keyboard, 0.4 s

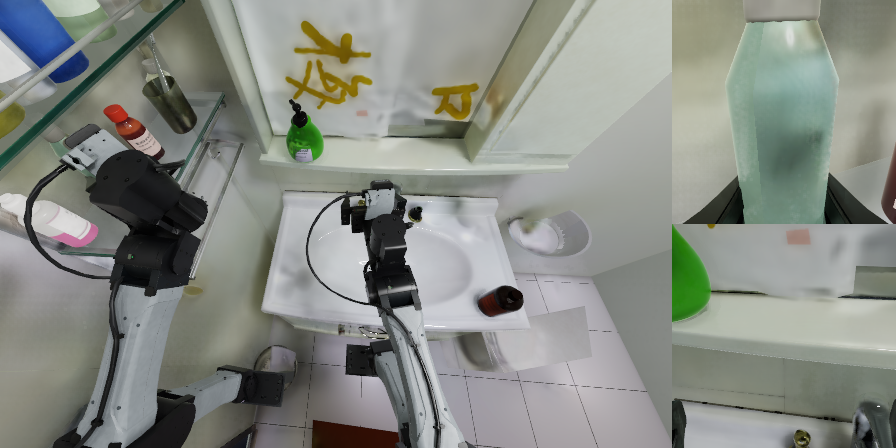R 62 455 348, -9 11 99, 100 0 9, 98. L -395 278 267, -90 -3 44, 44 -1 90, 35. Camera 828, -3 86 50, 100 4 0

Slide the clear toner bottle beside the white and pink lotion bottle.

R> d46 f28 s24 e4 L> a16 r1 s12 q6 x17
